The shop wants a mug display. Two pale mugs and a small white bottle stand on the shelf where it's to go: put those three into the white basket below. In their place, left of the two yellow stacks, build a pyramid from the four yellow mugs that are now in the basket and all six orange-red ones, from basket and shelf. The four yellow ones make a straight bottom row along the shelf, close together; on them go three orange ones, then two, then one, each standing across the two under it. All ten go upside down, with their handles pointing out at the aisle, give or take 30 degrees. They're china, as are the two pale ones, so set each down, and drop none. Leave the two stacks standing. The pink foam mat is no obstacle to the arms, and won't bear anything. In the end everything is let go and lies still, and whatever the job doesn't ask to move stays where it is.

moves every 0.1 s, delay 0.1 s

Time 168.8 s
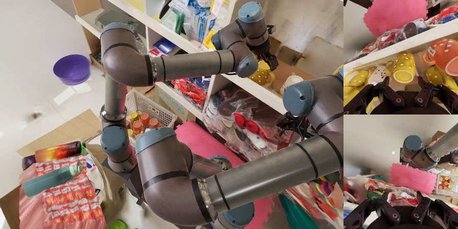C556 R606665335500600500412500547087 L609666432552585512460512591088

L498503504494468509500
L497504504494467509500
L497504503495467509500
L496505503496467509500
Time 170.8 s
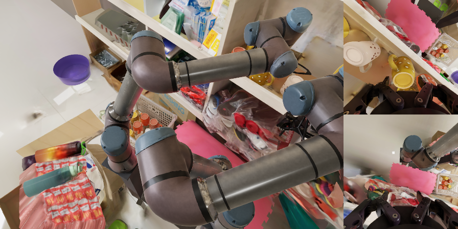C556 R606665335500600500412500547087 L605669433505594534400502509088

L500505497500490502500
L500504497500491502500
L500504498500493502500
L500503499500496502500
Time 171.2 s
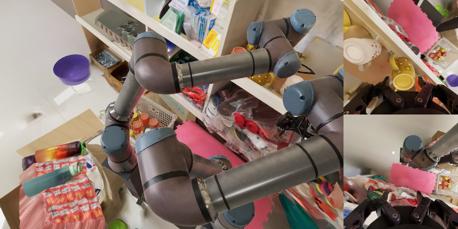C556 R606665335500600500412500547087 L605670432501594534400501500088

L500503499
L500502499
L500502499
L500502499
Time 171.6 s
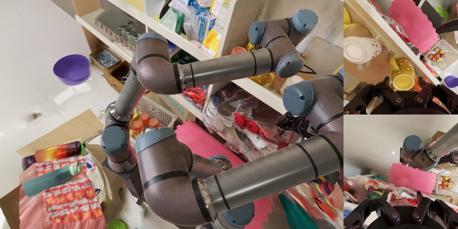C556 R606665335500600500412500547087 L605670432499594534400500497088

hold
hold
hold
hold
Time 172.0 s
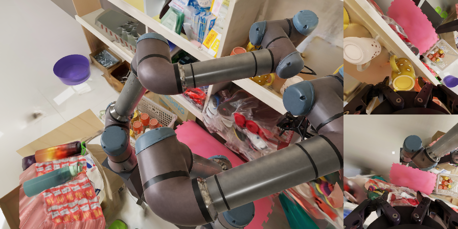C556 R606665335500600500412500547087 L605671432499594534400500497088

hold
L500500501500500499460
L500500501500500499460
L500500501500500499460
hold
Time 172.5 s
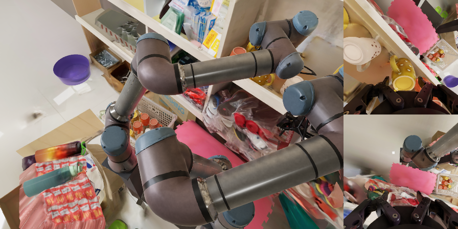C556 R606665335500600500412500547087 L605671432499594534400500497088

L500498500500499500460
L500498500500500500460
L500498500500500500460
L500499500500500500460
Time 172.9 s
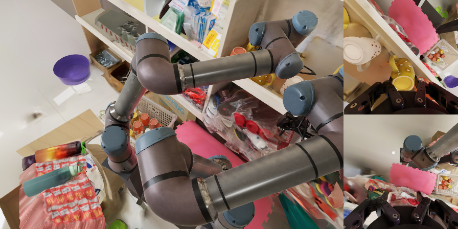C556 R606665335500600500412500547087 L605671432499594534400500497063

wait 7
L500500500
L503494503501504500490
L506487506502507500490
L507486508502510500490
L508488510502511500490
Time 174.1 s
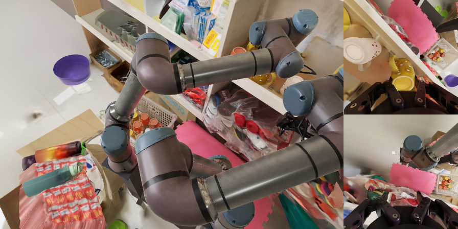C556 R606665335500600500412500547087 L605669432500594535400500500063

L508492510502511501490
L507495509502510501490
L507496509502510501490
L506497508502509500490
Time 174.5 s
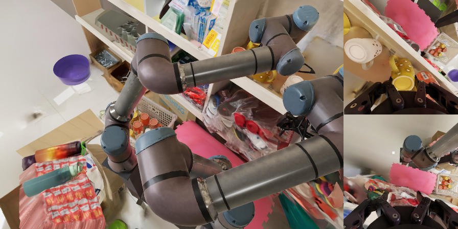C556 R606665335500600500412500547087 L607667434503593536400499509063

L505498506502507500490
L505499506502506500490
L504500505501505500490
L503499505501505500490
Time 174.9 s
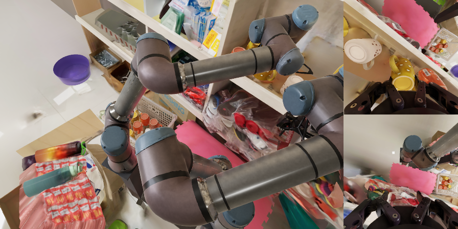C556 R606665335500600500412500547087 L608667436505593537401499515063

L503499505501505500490
L503500505501505501490
L503500505501505501490
L503500504501505501490
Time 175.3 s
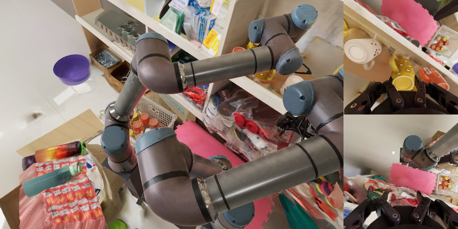C556 R606665335500600500412500547087 L609666437506593537402499520063

L503500504501504500490
L503500504501504500490
L503500504501504500490
L502500504501504500490
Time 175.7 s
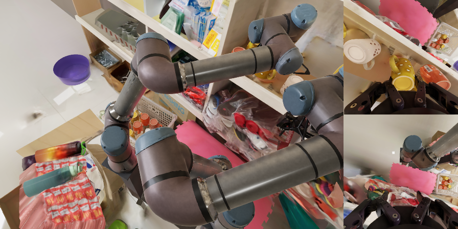C556 R606665335500600500412500547087 L610666438507592538403498523063

L502500504501504500490
L502500504501504500490
L502499504501504500490
L502499504501503500490
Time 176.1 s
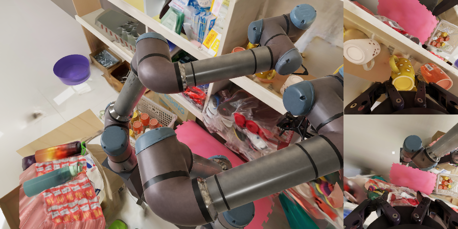C556 R606665335500600500412500547087 L610667439508592538404498526063

L501499503
L501499502
hold
hold
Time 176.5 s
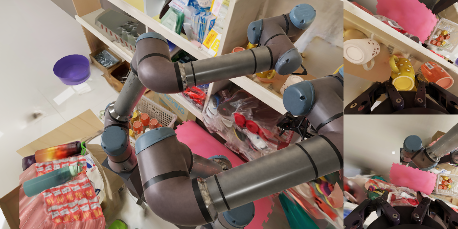C556 R606665335500600500412500547087 L611666439509592538404498528063

hold
L503499505501506501490
L507499510501512501490
L509499513501515502490
L511501516501519502490
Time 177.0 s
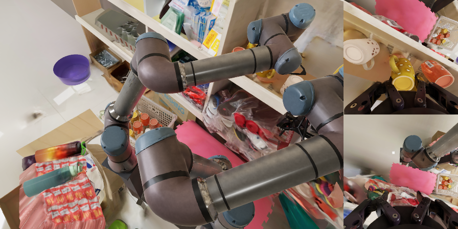C556 R606665335500600500412500547087 L611666440510592539405497532063

L513501517501521502490
L512501517501520502490
L513502517501522502490
L513502518501523503490
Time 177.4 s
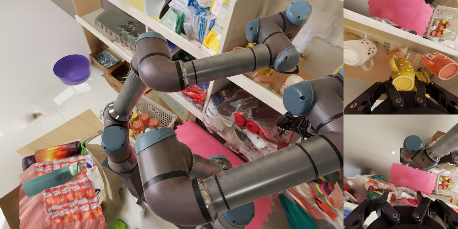C556 R606665335500600500412500547087 L614666444515592537412495548063

L512502516501521502490
L512502515500521502490
L512502515499521502490
L511503513499520502490
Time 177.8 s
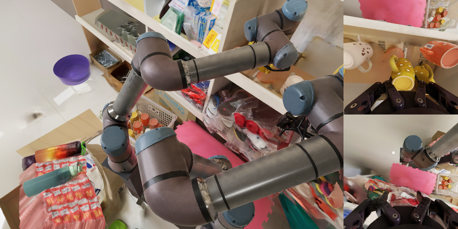C556 R606665335500600500412500547087 L617667448520592535422493563063

L511502513498520502490
L510502512498520502490
L510502511497520502490
L508501508497516501490
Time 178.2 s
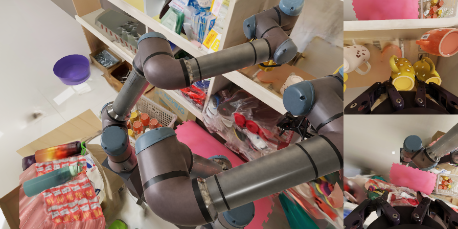C556 R606665335500600500412500547087 L619667452523593530434493575063

L507501507497515501490
L506501507497515501490
L505501507497515500490
L505501506497515500490
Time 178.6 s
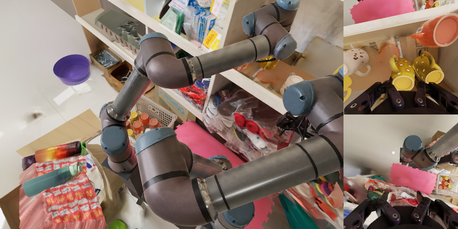C556 R606665335500600500412500547087 L621667454526593524445494583063

L504501505498511500490
L504501504498511500490
L504502504498510500490
L503502504497510500490
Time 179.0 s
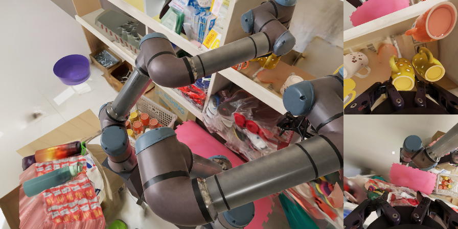C556 R606665335500600500412500547087 L622667455529594520454496589063

L503503504497510500490
L503502503497510500490
L503502503498509499490
L502503502498507499490
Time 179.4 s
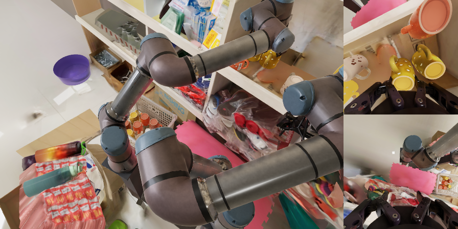C556 R606665335500600500412500547087 L623668456530594515462498592063

L502504502499506499490
L502504501499504499490
L501505501499503500490
L501506501499503500490
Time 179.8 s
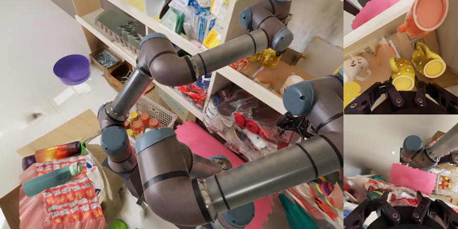C556 R606665335500600500412500547087 L623668457532594513467499594063

L501505501499503500490
L501505501499503500490
L501505500
L501505500499503500490
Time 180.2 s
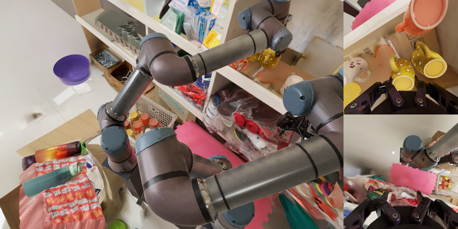C556 R606665335500600500412500547087 L623669457532594511469499595063

L501505500
L501504500
L501503500
L500502500
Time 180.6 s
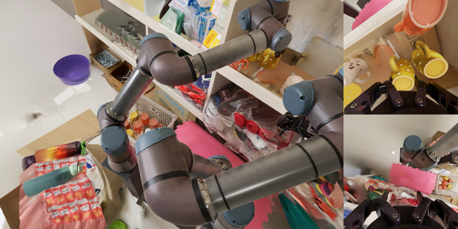C556 R606665335500600500412500547087 L623670457533594510471500596063

L500502500
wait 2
L500502499
L500502500
L500502500
L500502500
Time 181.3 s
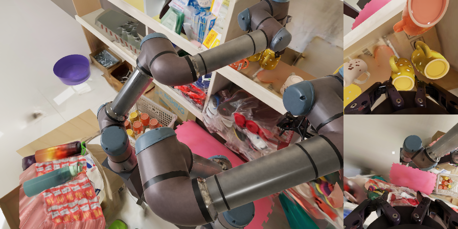C556 R606665335500600500412500547087 L623671457533594510472500596063

hold
L500501500
hold
hold
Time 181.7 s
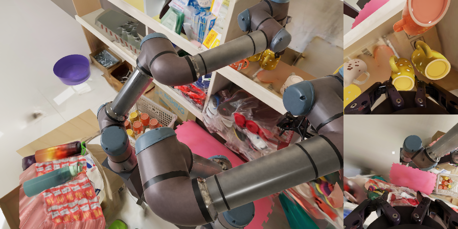C556 R606665335500600500412500547087 L624671457533594510472500596063

L499499500
L499498500
L499497500
L499497500
L499497500500500500520
L499497500500500500520
L499498500500500500520
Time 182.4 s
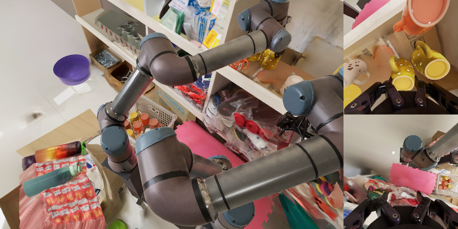C556 R606665335500600500412500547087 L623671457533594510472500596063

L499498500500500500520
L499493499503504499519
L499489497505508498500
L499486496509513497500
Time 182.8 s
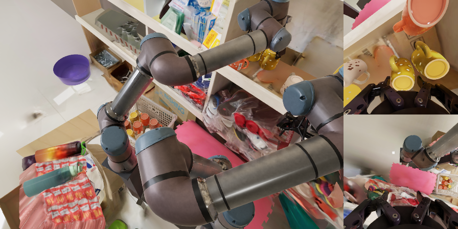C556 R606665335500600500412500547087 L623670458533594510472500596083

L500485494512517496500
L499486493515520496500
L499487492516522496500
L498488492517523496500
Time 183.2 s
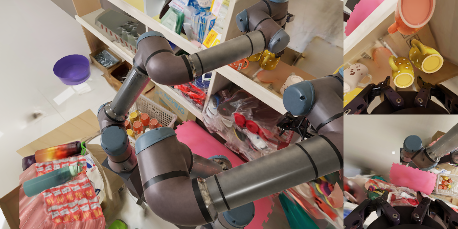C556 R606665335500600500412500547087 L623667456537592514485492598083

L498489491518524496500
L497490490519524496500
L497490490519524496500
L496490489520524496500
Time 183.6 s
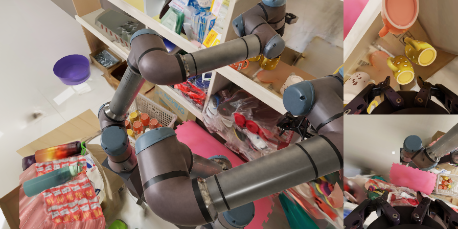C556 R606665335500600500412500547087 L623665455542589518501479598083

L495490489520524496500
L495489488519523496500
L495489488519523496500
L496491490514517497500
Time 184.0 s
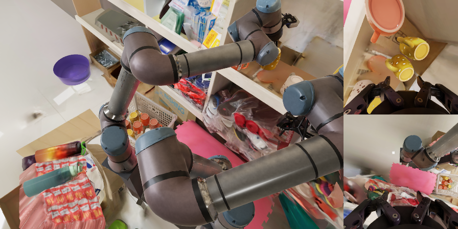C556 R606665335500600500412500547087 L622662452550583524522462590083

L497494493510512498500
L498496496506507499500
L499498497503503500500
hold
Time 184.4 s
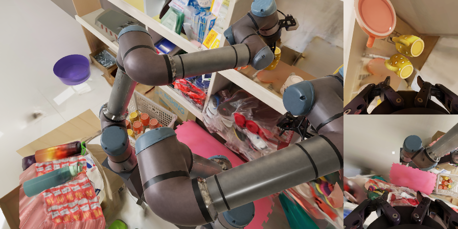C556 R606665335500600500412500547087 L621660450554580525531453583083

hold
hold
hold
hold
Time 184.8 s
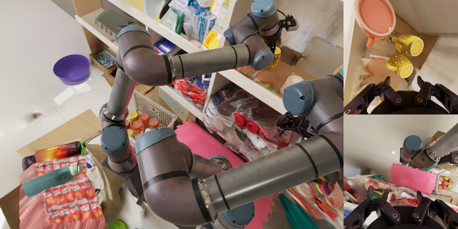C556 R606665335500600500412500547087 L621660450554580526532452582083

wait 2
L497501499500501500500
L489503495502504502500
L475507489505508506500
L459511482508514509500
L440518474511519514500
L422525467514525517500
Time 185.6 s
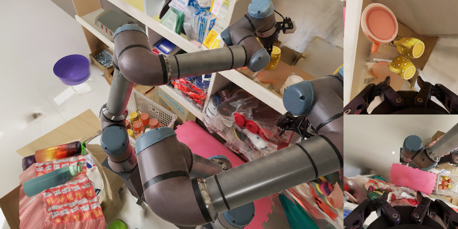C556 R606665335500600500412500547087 L616661447553581525538451578083

L404533461516530520500
L389542458517534523500
L411535467514528518500
L402543466514530520500
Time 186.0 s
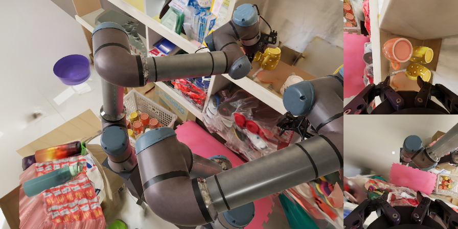C556 R606665335500600500412500547087 L595668438545586524563450560083

L392550465514533521500
L377561462515537524500
L400551470512530519500
L394558471512532520500
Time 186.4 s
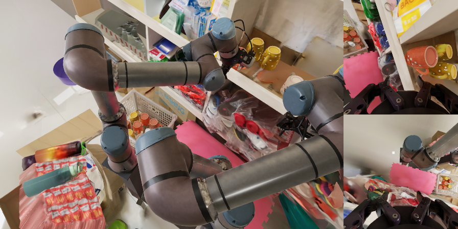C556 R606665335500600500412500547087 L570679429536590524584457535083

L391564472511533520500
L414552479509527516500
L408558479509529517500
L407561480508529517500
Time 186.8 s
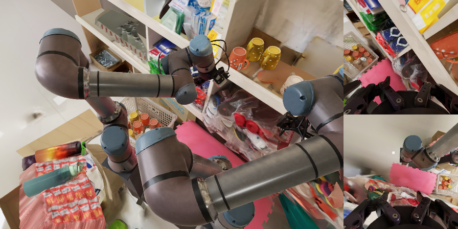C556 R606665335500600500412500547087 L548691423528593524594468511083

L405565480508530518500
L409564482507528517500
L422556485506524515500
L442543490504518511500
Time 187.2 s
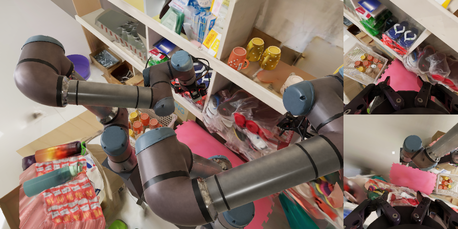C556 R606665335500600500412500547087 L523707417520595524597484483083

L462529494503512508500
L478517497502507505500
L489509498501504503500
L495504499
